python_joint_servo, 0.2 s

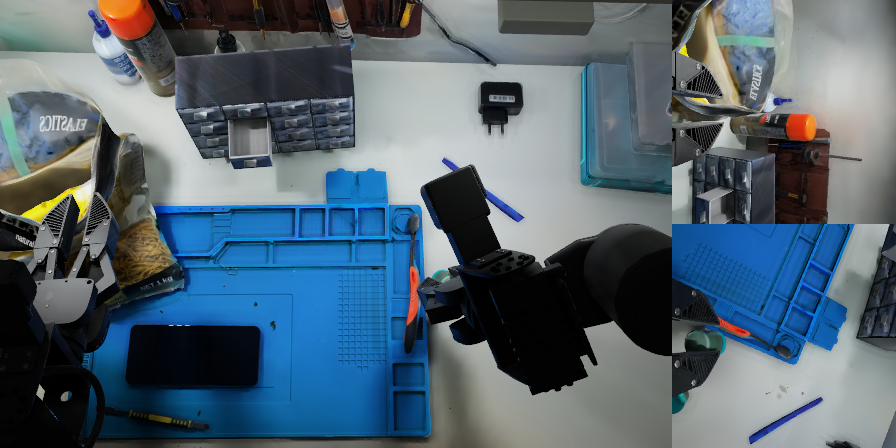R joints -57 -53 77 -131 -126 38 -73, 332 -85 121, 32 16 -93, 45 -89 0, 25. L joints 49 47 11 -150 51 16 43, 373 301 204, 92 11 -38, 12 -99 0, 24. Camera 157 10 867, 30 4 -95, 5 -100 -3
right.servo_j([-0.999, -0.924, 1.337, -2.287, -2.192, 0.659, -1.267])
right.gripper.move(0.025)
left.servo_j([0.855, 0.828, 0.186, -2.612, 0.884, 0.284, 0.757])
left.gripper.move(0.024)

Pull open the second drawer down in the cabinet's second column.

right.servo_j([-0.981, -0.845, 1.339, -2.277, -2.115, 0.591, -1.291])
right.gripper.move(0.015)
left.servo_j([0.889, 0.829, 0.225, -2.622, 0.893, 0.279, 0.749])
